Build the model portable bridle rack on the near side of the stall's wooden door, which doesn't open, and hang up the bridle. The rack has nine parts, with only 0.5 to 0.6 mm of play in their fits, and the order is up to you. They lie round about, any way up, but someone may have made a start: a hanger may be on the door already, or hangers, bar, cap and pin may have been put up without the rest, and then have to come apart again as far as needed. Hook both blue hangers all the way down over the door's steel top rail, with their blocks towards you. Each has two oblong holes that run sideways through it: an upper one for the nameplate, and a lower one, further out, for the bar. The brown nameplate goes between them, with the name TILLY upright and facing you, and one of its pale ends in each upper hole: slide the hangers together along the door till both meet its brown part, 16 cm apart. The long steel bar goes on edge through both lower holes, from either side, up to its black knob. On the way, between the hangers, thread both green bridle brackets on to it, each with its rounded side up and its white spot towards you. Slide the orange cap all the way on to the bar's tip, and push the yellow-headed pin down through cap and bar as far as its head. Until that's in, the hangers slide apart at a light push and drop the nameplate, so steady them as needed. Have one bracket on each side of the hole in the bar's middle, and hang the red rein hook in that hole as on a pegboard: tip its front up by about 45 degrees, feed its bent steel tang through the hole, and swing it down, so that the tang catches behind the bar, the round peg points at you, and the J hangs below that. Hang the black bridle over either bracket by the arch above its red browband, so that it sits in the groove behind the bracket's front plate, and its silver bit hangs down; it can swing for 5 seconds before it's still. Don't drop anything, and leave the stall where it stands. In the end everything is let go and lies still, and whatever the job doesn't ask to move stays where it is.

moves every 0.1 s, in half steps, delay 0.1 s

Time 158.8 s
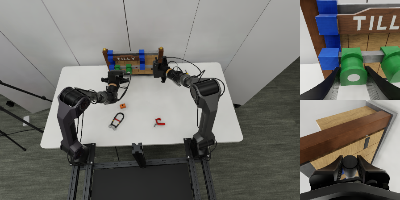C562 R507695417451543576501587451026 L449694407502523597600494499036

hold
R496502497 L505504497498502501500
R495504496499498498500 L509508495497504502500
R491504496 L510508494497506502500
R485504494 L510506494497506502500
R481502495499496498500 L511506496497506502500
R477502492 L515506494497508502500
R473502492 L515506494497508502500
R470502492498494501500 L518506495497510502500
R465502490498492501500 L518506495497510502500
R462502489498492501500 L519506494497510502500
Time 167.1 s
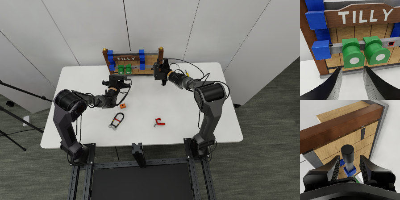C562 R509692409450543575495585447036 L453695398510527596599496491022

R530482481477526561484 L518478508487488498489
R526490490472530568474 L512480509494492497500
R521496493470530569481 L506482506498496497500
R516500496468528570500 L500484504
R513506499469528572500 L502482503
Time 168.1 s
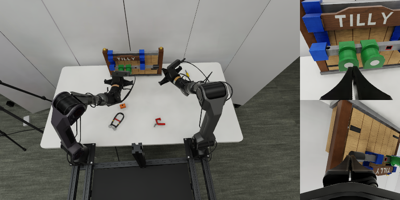C562 R519692409449531580422522442000 L456692399504534594600496497000

R476498532491506525500
R477494529498502513500
R476496523
R484498512
R489502504
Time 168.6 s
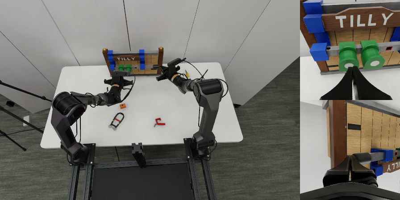C562 R517693415449528581416502446000 L456692399504534594600496497000

R493504499
R494504497
R494502497
R494502497
R495502498
hold
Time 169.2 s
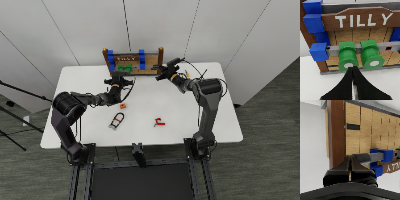C562 R516694415448528581416502446000 L456692399504534594600495497000

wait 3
L502500503
L505500504
L509500504501498502500
L512502505
L513506507
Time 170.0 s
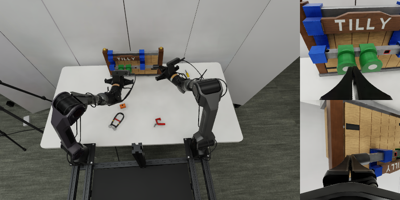C562 R516694415448529581416502446000 L457690400504533594600494498000

L511510508499500503500
L509512511
L505514513
L502514515
L498516517
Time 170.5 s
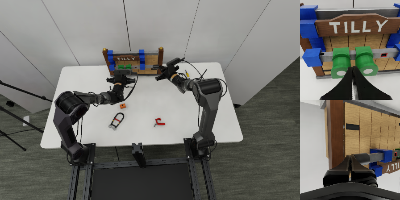C562 R516694415448529581416502446000 L459690401504532595600494498000

L498518517
L497518520
L496518518
L495518516
L494520517
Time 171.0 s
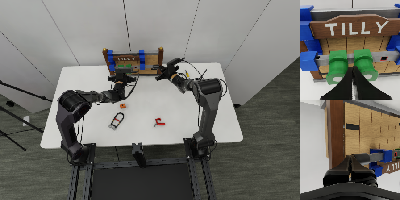C562 R516694415448529581416502446000 L460691405504531595600494498000

L495522519
L494522517
R498500501 L495524516495502503500
R497500499 L500524516495502503500
R496498500 L502524515496504505500
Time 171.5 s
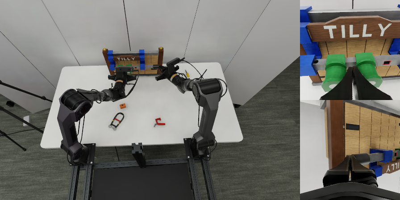C562 R516694415448529581416502446000 L460691408503530595600494498000

R493498499 L507524512496506505500
R490496499 L511522508495510503500
R487496498503498501500 L515520506495510503500
R486494499 L520518503495512503500
R481492499 L522516502495512503500
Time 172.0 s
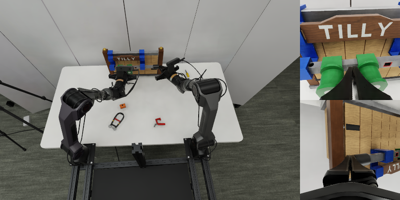C562 R515694416449529581415501447000 L461692410506530595600494496000

R478492498506496499500 L523516501495514503500
R479492496505496497500 L521516500495512503500
R479492496505494497500 L524516498495512503500
R479492496506494499500 L525516500495514503500
R476490495506494499500 L530516500495516503500
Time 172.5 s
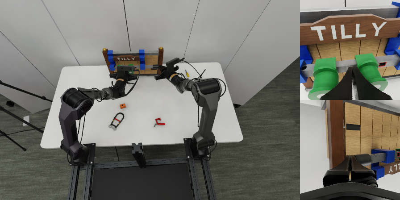C562 R515694416451529582414501448000 L463692410509530595600494492000

R476490495506492499500 L529516498495514503500
R478490494504492500500 L528516496496514505500
R481492495504494500500 L526516497496512505500
R481492495504494500500 L530518497495514503500
R481492495504492500500 L528518496495514503500
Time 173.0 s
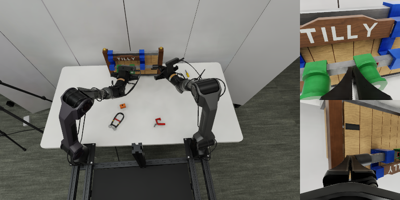C562 R515694416451529582414501448000 L466692410515530594599495486000

R481492495504492500500 L531518494495516503500
R484492495504494500500 L534518495496516505500
R491494496 L529516495496514505500
R496494497 L523516496495510503500
L520516495495510503500
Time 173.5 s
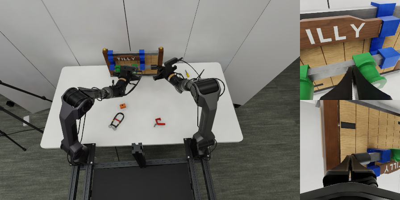C562 R512693416448528581416502446000 L470692410521531593598495480000

L520518495495512503500
L516518496497510504500
L512518498497506504500
L506518499496504505500
L503516498496504505500
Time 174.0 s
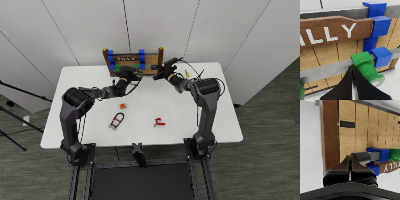C562 R512693416448527581416502445000 L473692410525531592597494476000

L503516498496502505500
L503516498496502505500
L503516498
L501512497
L501506497
hold
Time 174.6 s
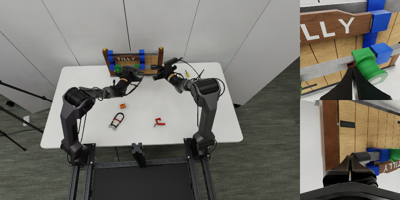C562 R512693416448527581416502445000 L473694410525532591597496475000

hold
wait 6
L497496486
L494492473
L483482457502502499500
L473468448505502497500
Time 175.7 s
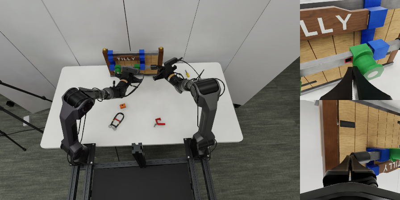C562 R512693415448527581416502445000 L473695407526534590596496474000

L451450466510504494500
L437436485515508494500
L421432505518512495500
L409432514519514494500
L404448517515514494500
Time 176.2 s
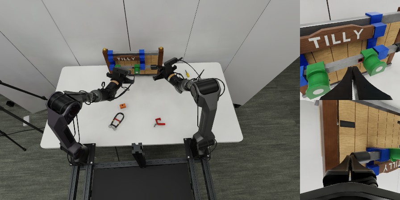C562 R512693415448527581416502445000 L462684402531527591595496469000

L403464515511514496500
L400486517506514499500
L399498520502514499500
L408512528496516500500
L419520540494516501500
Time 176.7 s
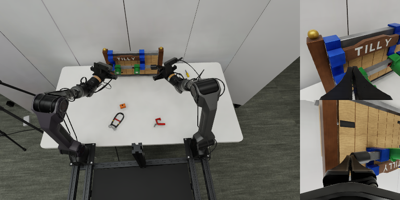C562 R512693415448527581416502445000 L441679407539521589592496460000

L447520548494512501500
L469516552496508500500
L492506543497506499500
L503504535
L500504521
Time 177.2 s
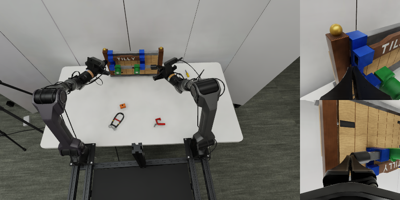C562 R512693415448527581416502445000 L433682416546524586589496454000

L497504511
L497504504
L498504501
L498504501
L498504501
hold
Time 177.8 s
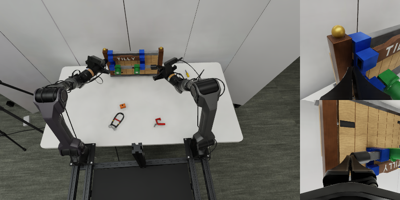C562 R512693415448527581416502445000 L433682418546524586589496454000

hold
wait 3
L503500501
L505500502
L512498500
L516498500502502499500
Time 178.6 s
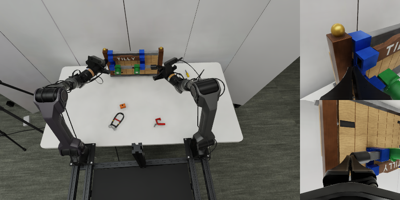C562 R512693415448527581416502445000 L434683418546525585589495454000

R496502500 L514496501
R493502499 L512496500
R487500501 L507494501
R481500499 L507496501
R479500500 L506496499
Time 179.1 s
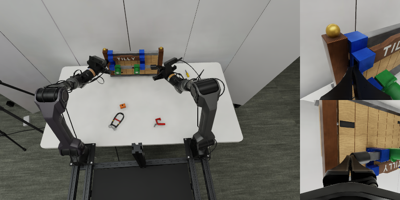C562 R512693415448527581416503446000 L435683418546525585588495454000

R478498501 L506496499
R476498502 L506496499
R473498501 L506496499
R473498501 L506496499
R473500501 L506498499
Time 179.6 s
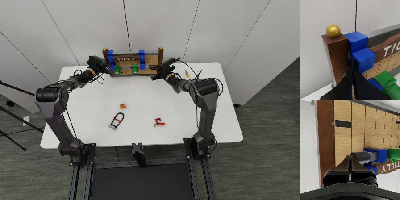C562 R509693415449528581416502446000 L435683418546524585589495454000

R473500501 L506498499
R472502499 L506498499
R472502499502496499500 L506498499
R477502499 L506498499
R478502498 L505498497
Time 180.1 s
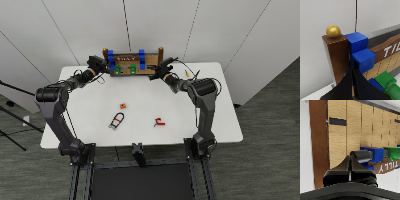C562 R506692415449527581416503446000 L435683418546524586589495454000

R476502498500494500500 L505498497
R475502496 L503500498
R476502498 L503500498
R477504497 L503500498
R482504496 L503500498
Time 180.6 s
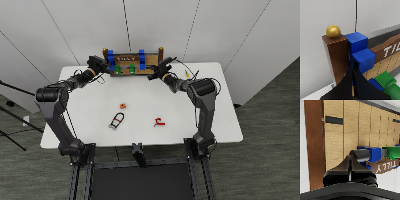C562 R504691415448527581417503445000 L435683418546524586589495454000

R486504499 L503500498
R486506499 L503500498
R486506499
R487504498
R490506499
R493504499
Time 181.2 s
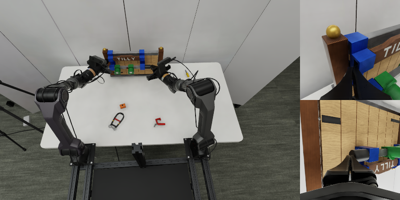C562 R502691415447527580417503444000 L435683418546524586589495454000

R493504499
R495504498
R494502497
R494502497
R494502497 L488498491
R495502496 L474496482500496500500
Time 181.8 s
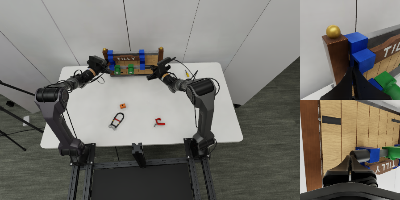C562 R502692415447527581417503445000 L435683418546524586589495454000

R495502496 L471490461
R495502496 L470486446
R496502497 L502482446503496501500
R496500497 L527482455503492501500
R496502497 L565490461502490499500
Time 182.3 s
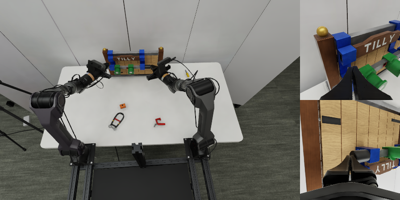C562 R502692415447527581417503445000 L439680408549522584587495451000

R496502497 L588498465499486498500
R496500497 L574532472488480502500
R496500497 L553562480479474507500
R496502497 L512578498475472509500
R496502497 L488586511475474509500
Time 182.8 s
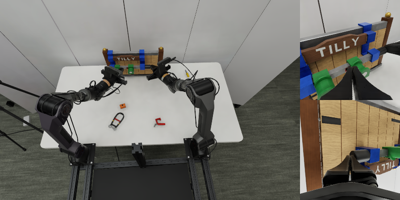C562 R502692415447527581417503445000 L461681399547522586588495453000

R496500497 L472566516479480507500
R496500497 L468542516484484504500
R496500497 L473522513490490503500
R496500497 L475514512492492502500
R496502497 L475514512494492501500
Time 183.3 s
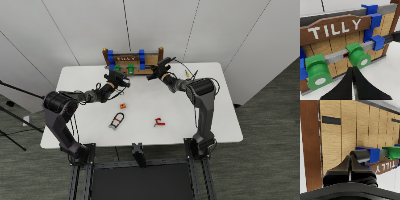C562 R502692415447527581417503445000 L462689399540530587591495459000

R496502497 L475514512494492501500
R496500497 L477510513494492501500
R496502497 L483506510496494500500
R496502497 L488502507
R496500497 L495500503
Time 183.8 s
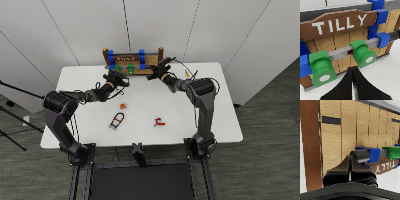C562 R502692415447527581417503445000 L459691400538533587592495462000

R496500497
R496500497
R496502497
R496502497 L500500504
R496500497 L500502509
R496500497 L501504513
R496500497 L503506514
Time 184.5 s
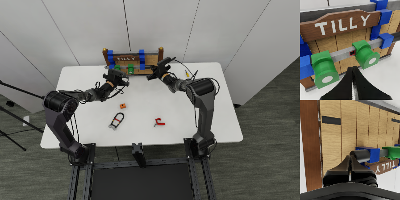C562 R502692415447527581417503445000 L459691401537533587593494463000

R496500497 L506506515
R496502497 L505504509
R496500497 L507504508
R496500497 L508504509
R496502497 L508504514
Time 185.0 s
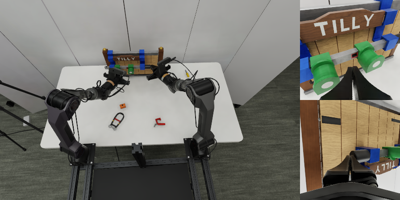C562 R502692415447527581417503445000 L459692404536533587593494464000

R496500497 L509504511
R496500497 L509504511
R496502497 L509506511
R496502497 L510506513
R496500497 L508506509
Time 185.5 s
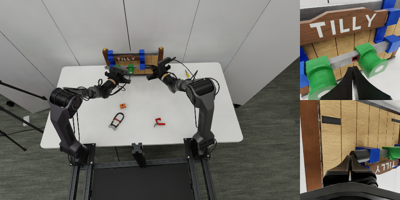C562 R502692415447527581417503445000 L460693407536533587593494464000

R502502499 L511504508
R506502503500502500500 L516504507
R512502505 L518502508
R512502505500504500500 L521502504
R515504506 L523500501
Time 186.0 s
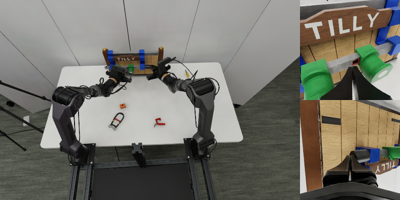C562 R502692415447527581417502445000 L461694409536533587593494464000

R516504505 L526500497
R516504505 L520500495
R518504504 L520500495
R519504505 L523500496
R519504505499504498500 L526500497
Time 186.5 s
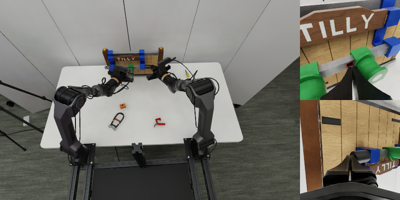C562 R502692415447526581417502445000 L464694410536533587593494464000

R519504505 L523498496
R518504504 L521498497
R518504504 L521498497
R518504504 L519498496
R518502504 L516500496
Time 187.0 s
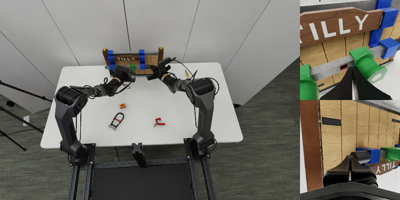C562 R502693415447527581417502445000 L467694410536533587593494464000

R516500505 L511500496
R515496506 L510500497
R512496505 L510500497
R506496503 L510500497
R504494503 L510498497
